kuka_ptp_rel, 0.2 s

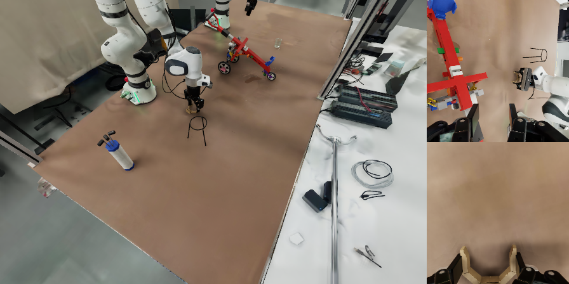R joints 1 4 6 -163 -23 164 -44, 335 -468 11, -3 -11 -99, 97 -25 0, 70. L joints -23 -6 -18 -125 -56 138 -5, 410 44 364, 1 -71 -70, 2 -70 71, 43. Camera 855 -1124 852, -29 49 -82, 87 49 -2

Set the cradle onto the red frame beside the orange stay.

R: PTP_REL {A1 0.00, A2 0.00, A3 -0.01, A4 0.00, A5 -0.19, A6 0.00, A7 0.17}
R: GRIP(29.8)
L: GRIP(41.9)
